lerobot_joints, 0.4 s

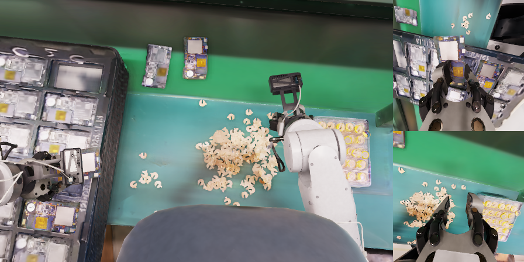R joints -76 -76 72 -110 -83 10 81, 441 -179 109, 50 4 -86, 20 -98 7, 38. L joints -57 -75 122 -133 20 10 37, 246 311 196, 22 -36 -90, -97 -20 -16, 30. Camera 187 22 1028, 21 2 -98, 8 -100 0
{"right_j1.pos": -76.1, "right_j2.pos": -75.7, "right_j3.pos": 71.8, "right_j4.pos": -109.9, "right_j5.pos": -83.2, "right_j6.pos": 10.1, "right_j7.pos": 80.8, "right_grip.pos": 32, "left_j1.pos": -56.5, "left_j2.pos": -74.8, "left_j3.pos": 121.6, "left_j4.pos": -133.2, "left_j5.pos": 19.7, "left_j6.pos": 10.1, "left_j7.pos": 37.0, "left_grip.pos": 25}

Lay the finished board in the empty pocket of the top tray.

{"right_j1.pos": -76.1, "right_j2.pos": -75.7, "right_j3.pos": 71.8, "right_j4.pos": -109.9, "right_j5.pos": -83.2, "right_j6.pos": 10.1, "right_j7.pos": 80.8, "right_grip.pos": 33, "left_j1.pos": -47.3, "left_j2.pos": -70.4, "left_j3.pos": 127.3, "left_j4.pos": -124.3, "left_j5.pos": 34.2, "left_j6.pos": 17.6, "left_j7.pos": 41.8, "left_grip.pos": 0}
